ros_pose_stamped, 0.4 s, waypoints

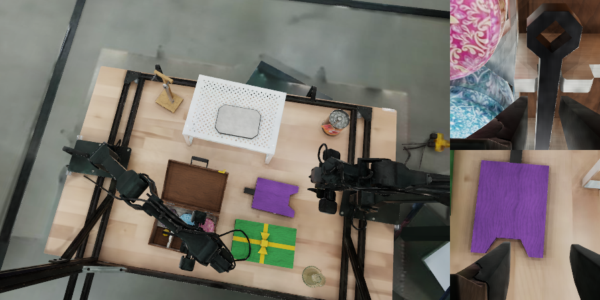R -1 -244 218, 0 46 -89, 100 0 0, 34. L -227 122 44, 2 34 -94, -100 7 1, 17. Camera -198 -5 1147, 27 4 -96, 16 -99 0
right_pose: {position: {x: -0.0009, y: -0.2439, z: 0.2176}, orientation: {x: -0.688, y: -0.685, z: -0.169, w: 0.169}}
right_gripper: {position: 0.0337}
left_pose: {position: {x: -0.2266, y: 0.1223, z: 0.0445}, orientation: {x: -0.672, y: 0.720, z: 0.121, w: 0.123}}
left_gripper: {position: 0.0173}

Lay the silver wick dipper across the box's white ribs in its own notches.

right_pose: {position: {x: -0.0010, y: -0.2439, z: 0.2176}, orientation: {x: -0.688, y: -0.685, z: -0.169, w: 0.169}}
left_pose: {position: {x: -0.2238, y: 0.1246, z: 0.0587}, orientation: {x: -0.675, y: 0.721, z: 0.115, w: 0.107}}
left_gripper: {position: 0.0145}
